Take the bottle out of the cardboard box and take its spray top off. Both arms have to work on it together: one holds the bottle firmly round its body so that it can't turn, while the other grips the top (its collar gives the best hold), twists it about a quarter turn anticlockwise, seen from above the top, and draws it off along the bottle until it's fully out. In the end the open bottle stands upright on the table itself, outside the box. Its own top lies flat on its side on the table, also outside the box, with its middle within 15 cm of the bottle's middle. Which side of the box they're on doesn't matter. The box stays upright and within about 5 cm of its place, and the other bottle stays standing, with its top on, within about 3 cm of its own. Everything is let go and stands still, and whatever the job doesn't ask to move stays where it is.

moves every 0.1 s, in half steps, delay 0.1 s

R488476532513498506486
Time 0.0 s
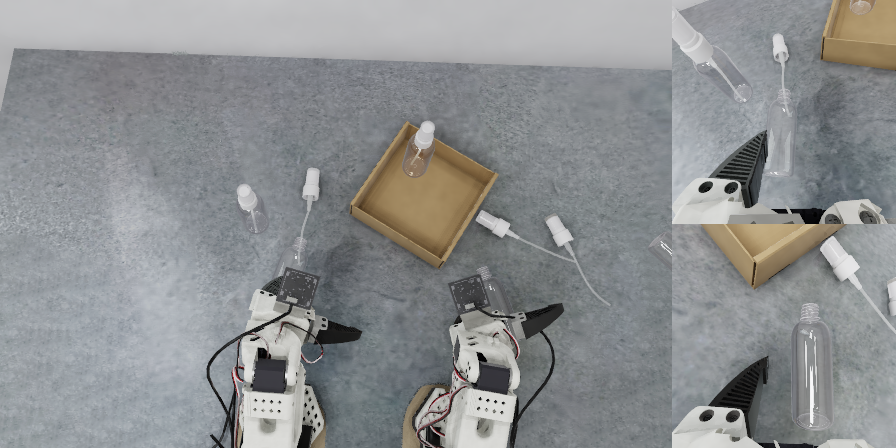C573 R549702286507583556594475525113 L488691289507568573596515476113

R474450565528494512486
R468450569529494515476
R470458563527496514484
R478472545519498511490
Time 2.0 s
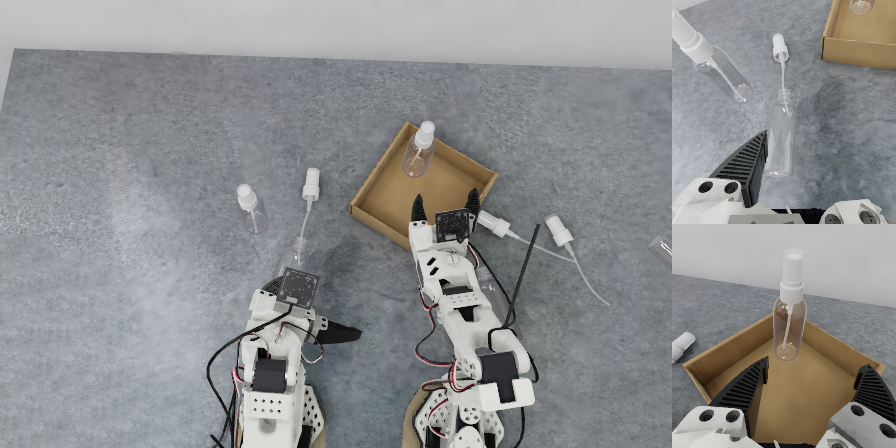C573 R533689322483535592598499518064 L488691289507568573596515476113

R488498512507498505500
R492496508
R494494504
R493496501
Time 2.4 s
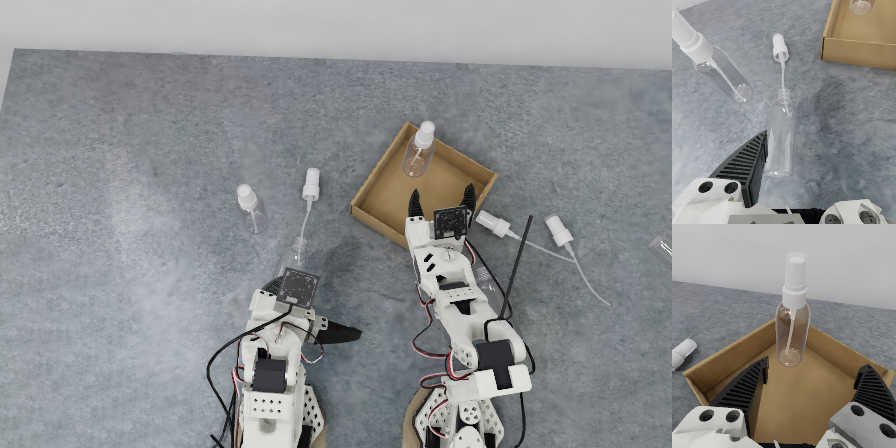C573 R532689323482532593598501518064 L488691289507568573596515476113

R495494502
R493496501
R495496502
R497498501
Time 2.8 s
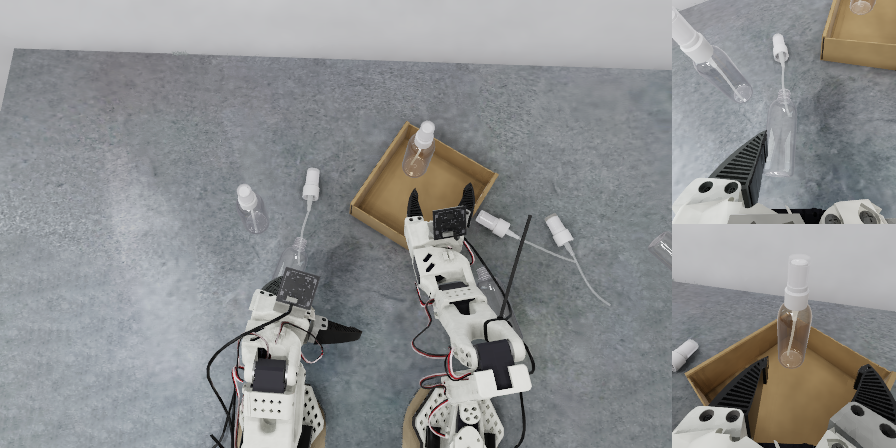C573 R531688323482531593598501519064 L488691289507568573596515476113

hold
hold
R492508529 L508488506500508504495
R486516557 L515474511501518507495
R488518562 L520466515502522510490
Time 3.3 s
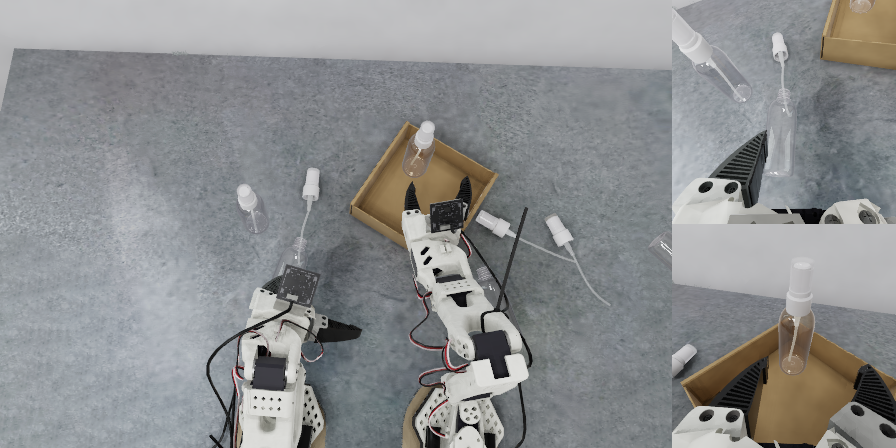C573 R530689327481530593598501519064 L488690290508568572595516474111

R491518557 L522464516502524510493
R497514547 L523464517502524510490
R502512536498502499500 L523464517502522510493
R508508521498504499489 L522464516502522510490
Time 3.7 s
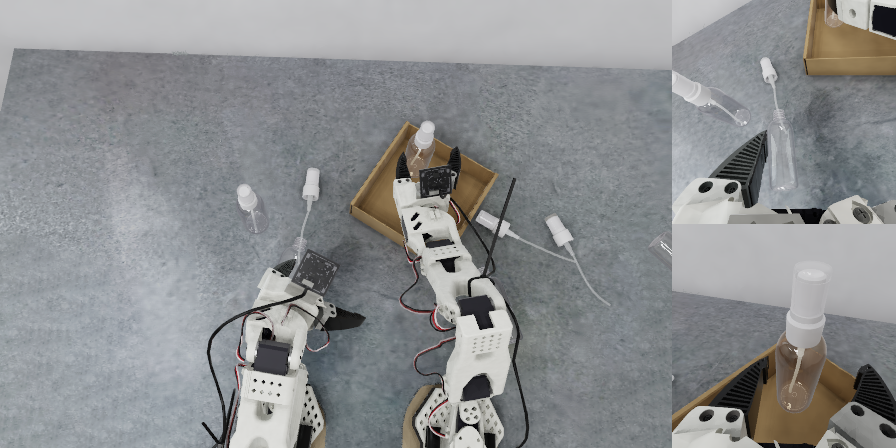C573 R528692339481530594598501519064 L493683293515569571588523458098

R512506512497504501489 L523462517502522510493
R511504505497504501473 L524464515502522510489
R510504502500504500479 L522468514502522510492
R509502499498502499466 L523470512504522511488
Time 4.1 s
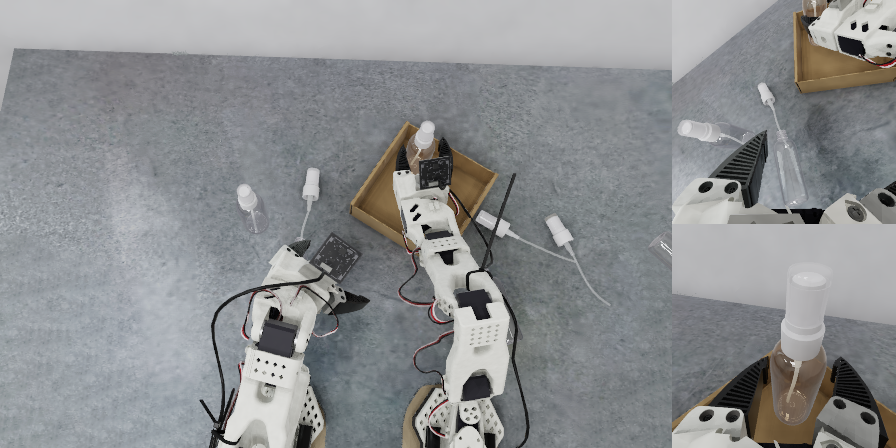C573 R528692341482530594598502518043 L496676297520568570580530448088

R509504499496502498475 L524470510502522512492
R507492499498502499468 L525470513502522512487
R505480498500502500469 L525470513502522512491
R504468485503500497463 L524472510501522513487
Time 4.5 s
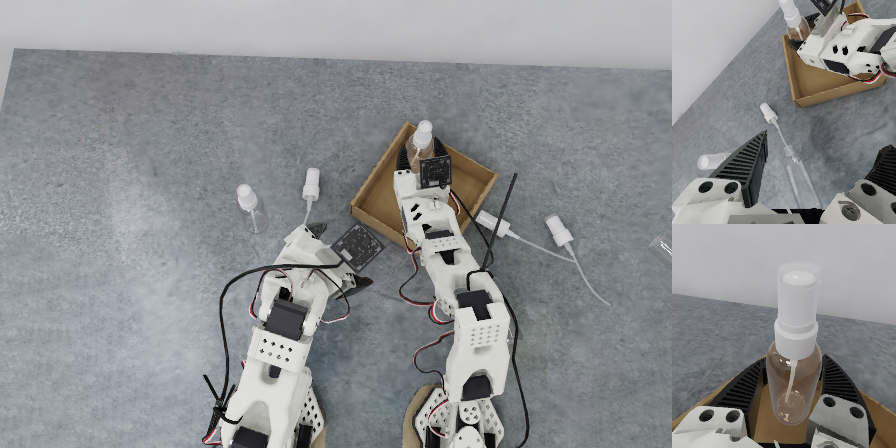C573 R529692341482531594598502518038 L502669300526569568567538437072

R502454475511496494463 L524472510503522512492
R499468452516492487463 L522476510503522512488
R495478435521488481490 L521478507503522512491
R492484433524488480490 L521482507503522512488
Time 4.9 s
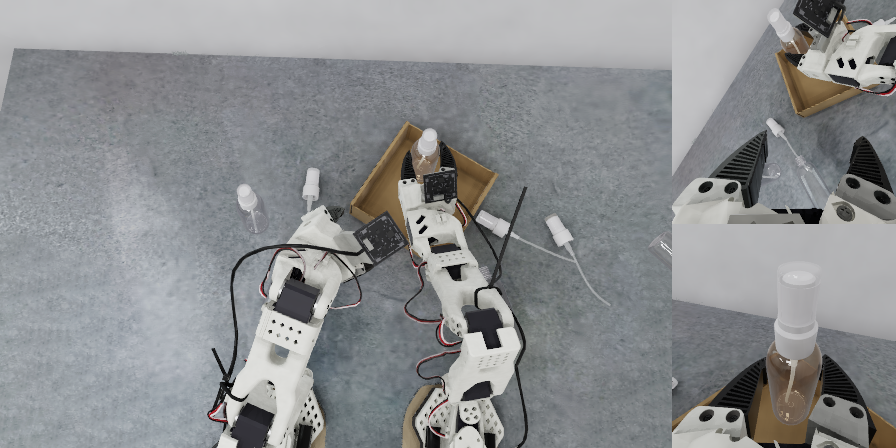C573 R529685334481523595598495520037 L505664302529569566556544430060

R490484437526488481490 L523484508503522512492
R490482448526488481490 L522484505503522514489
R489480456526490481490 L522484505503522512493
R488476467528492481490 L521488502505522513494
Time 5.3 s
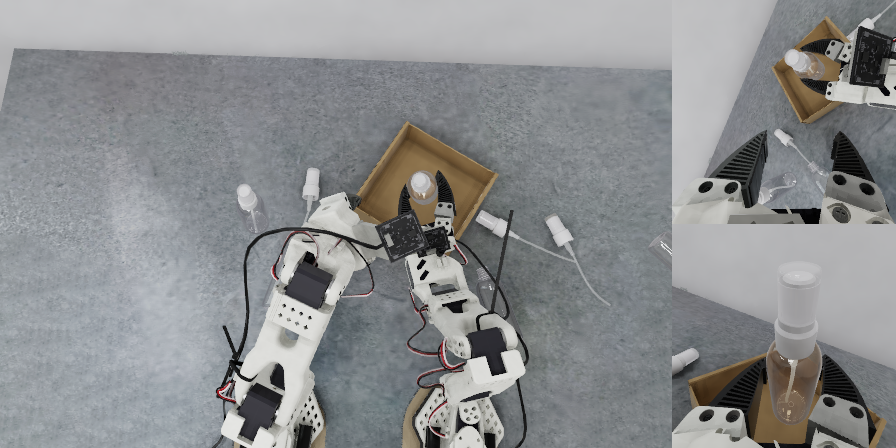C573 R526682321475507597593475526037 L510660304532570564539552424045

R487474475528492481490 L519492502505522513500
R488472488528494481490 L517496501503520512500
R489474495524498484490 L516498498502518512500
R492482499518498488490 L514498497501514509500
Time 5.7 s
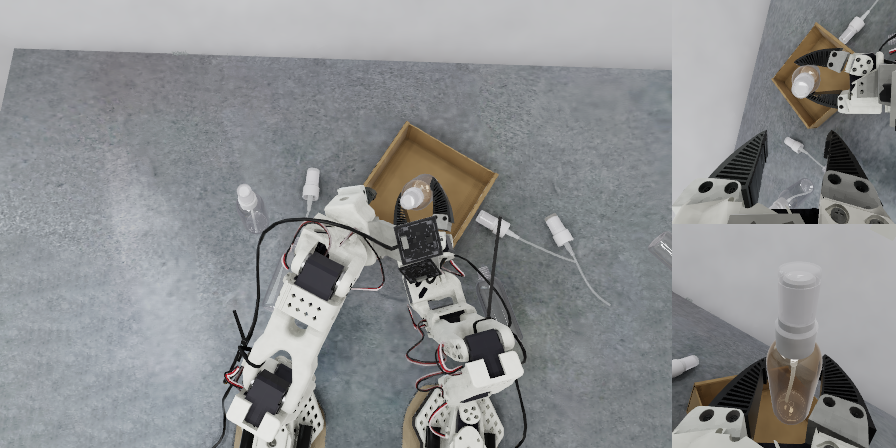C573 R524677317472493596589460523037 L512658304534571562525557422043

R492488503513500490490 L510500498502510505500
R493486506512500492490 L507502499502510505500
R495482507514500493490 L509500499502510505500
R495484507513500495490 L509498499502510505500
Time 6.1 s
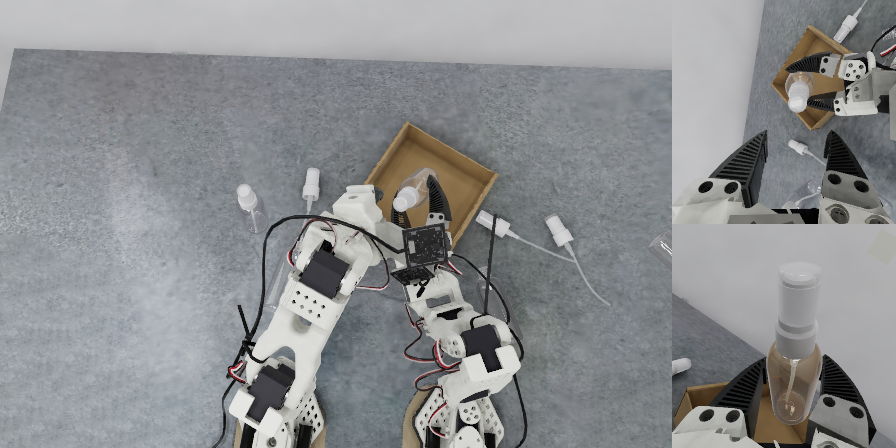C573 R523674317471487595585452519037 L514658304535571561517559421043

R492484508511500494490 L509500499502510505500
R493486506511500494490 L507500499500506504500
R497492503506500496490 L505502498
L503502497
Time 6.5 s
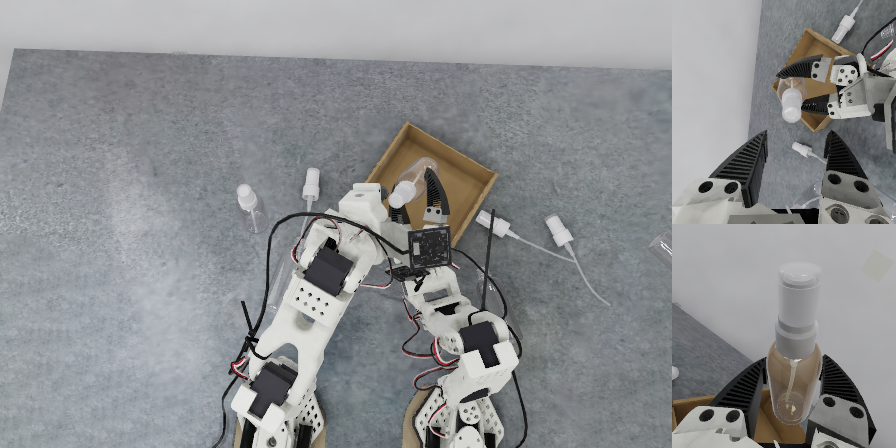C573 R522673318471482594584448517037 L515658305536571561513561421043

R498496499 L503502497
R498496499 L503502497
L503502497
hold
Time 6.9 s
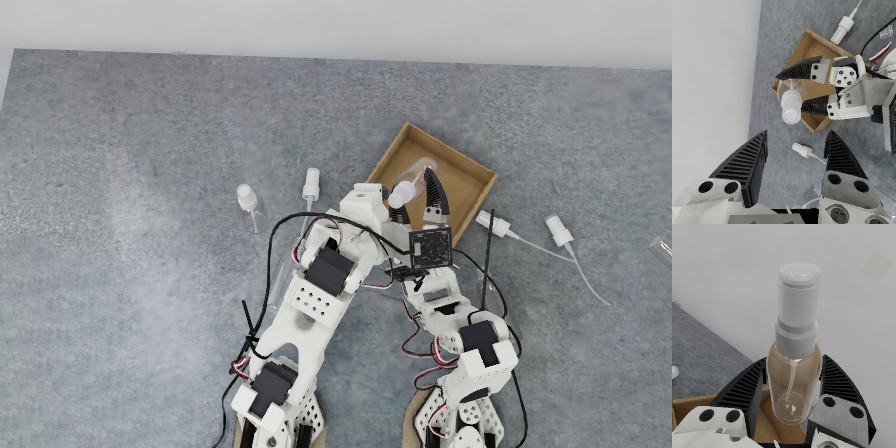C573 R522673318470482594584448516037 L515658304536571560512561421043

hold
hold
L511520516
L522540529499502502500
L524546534
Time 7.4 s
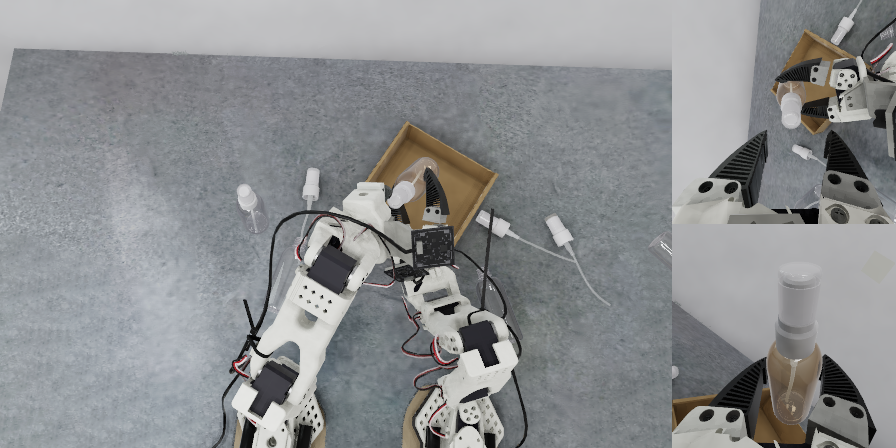C573 R522673318470482594584448516037 L517660306536572560511560421043

L521542531
L517534527
L516532524
L511524516500500500486
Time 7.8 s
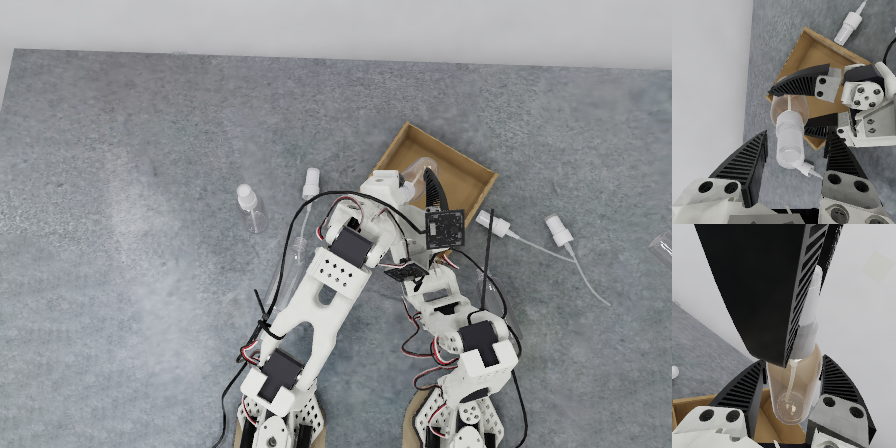C573 R522673318470482594584448516037 L521668312536572559510560420043

L508518506500502500486
L504510502503502499473
L503506497501502498481
L501502498501500498476
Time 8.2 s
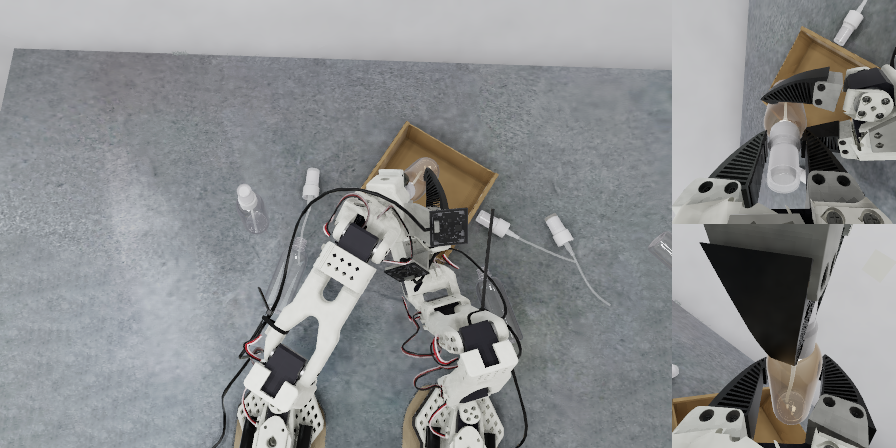C573 R522673318470483594584448517037 L522671313536573558509559420023

L501500503503500499479
L501500503503500499480
L501500503501500498480
hold
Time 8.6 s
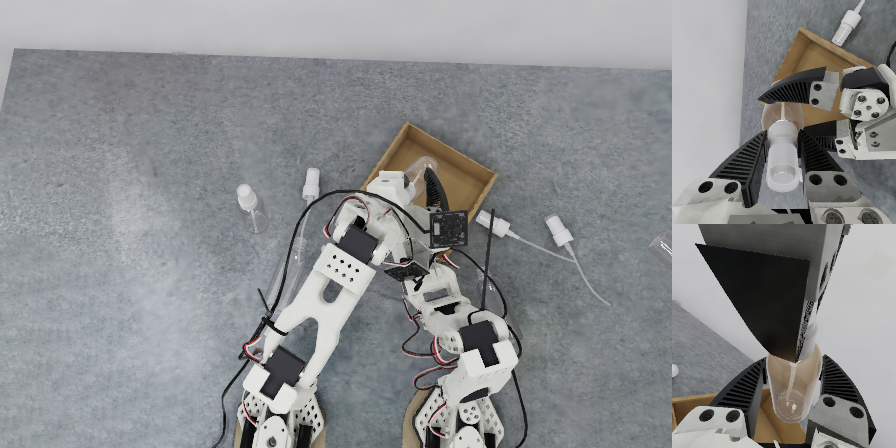C573 R522673319471483594583447517037 L522671313536573558509559420021

L501498503491478481490
L502500501480458465490
L502500501476452459490
L502498501476452459490
L502498501476452459490
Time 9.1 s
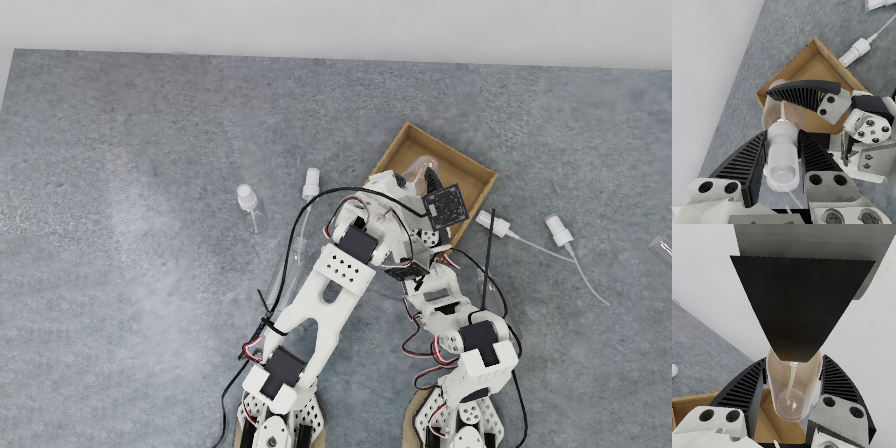C573 R522673319471483594584447516037 L522671313537572558548539421021

L501498503476452459490
L501498503476452459490
L501498503476452459490
L502498501476452459490
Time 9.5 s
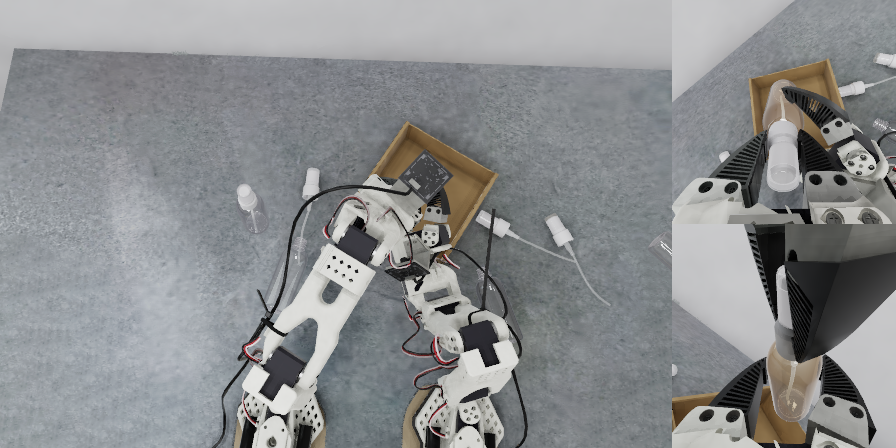C573 R522673319471483594584447516037 L522671313538571559577511437021

L502498501475452461490
L501498503475452461490
L501498503476452459490
L501500503475452461490
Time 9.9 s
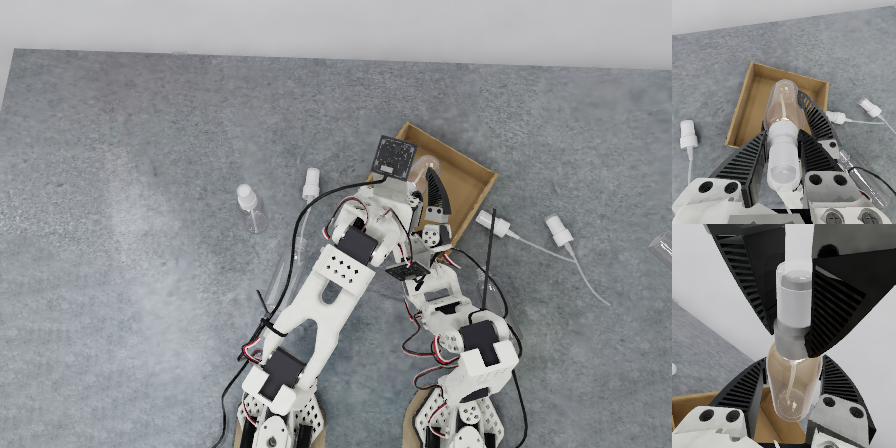C573 R523673319472483594584447516037 L523671312538571559592472474021

L500498504475452461490
R496498498 L494488493486472477490
R496498498 L489476484496492494490
L483464473
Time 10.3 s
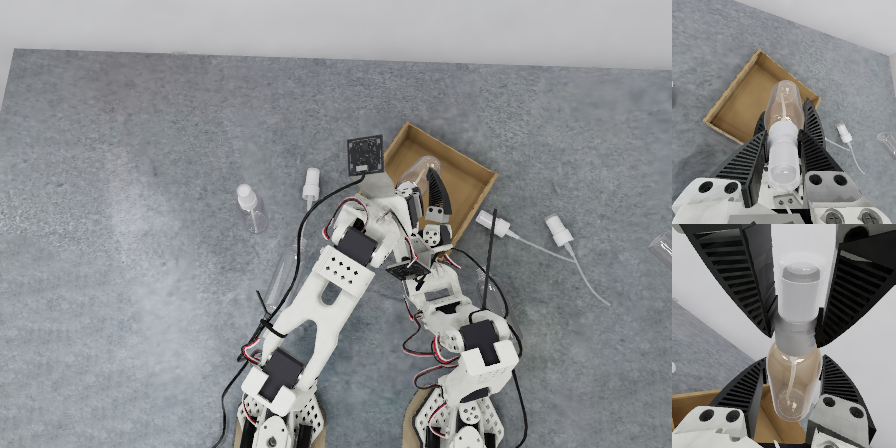C573 R522673319471483594584447516037 L522671312538571559589455497021

R504502502 L480458465
R506504502 L477452462
R507504503 L477446462
R507504503 L486464477
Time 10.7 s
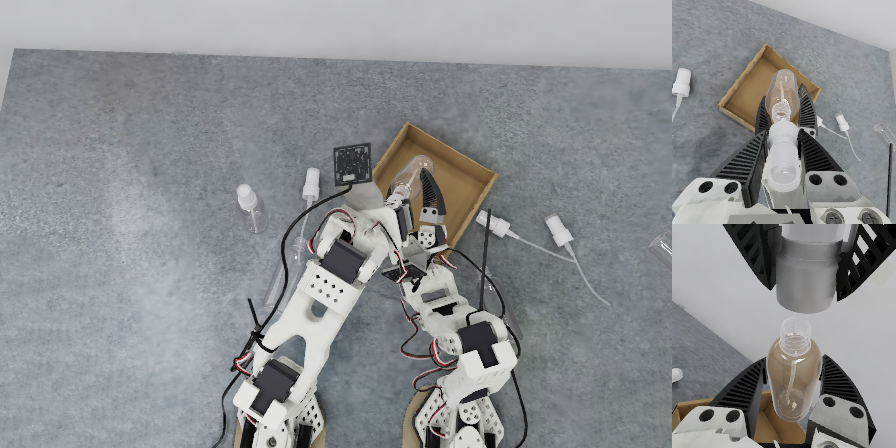C573 R521672318469482593583447518037 L518664305537573558590456498021

R506502502 L495484491
R504502502 L499496497
R504502502 L499496497
L499496497
L499496497
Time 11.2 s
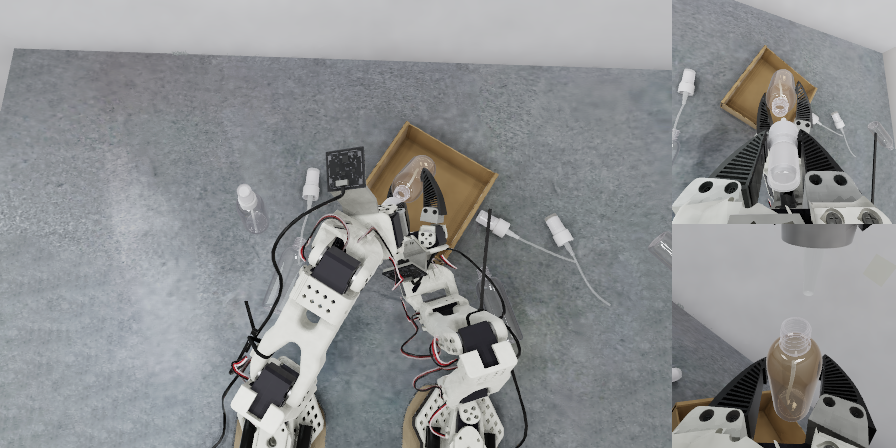C573 R521672318469482593583447517037 L517661304537572558590456498021

L499496497
hold
hold
hold
